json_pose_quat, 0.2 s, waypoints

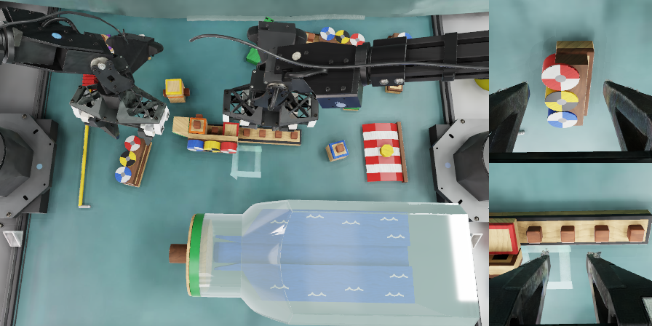R 71 -38 79, 1 2 -100, -5 -100 -2, 27. L 54 214 58, -26 5 -96, -20 -98 0, 55. Camera -126 4 667, 21 -1 -98, 1 -100 1
{"right": {"position": [0.071, -0.038, 0.079], "rotation": [0.009, -1.000, 0.026, -0.004], "gripper": 0.027}, "left": {"position": [0.054, 0.214, 0.058], "rotation": [0.014, -0.986, 0.102, 0.133], "gripper": 0.055}}

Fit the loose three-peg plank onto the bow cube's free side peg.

{"left": {"position": [0.047, 0.216, 0.034], "rotation": [0.018, -0.986, 0.105, 0.131], "gripper": 0.056}}
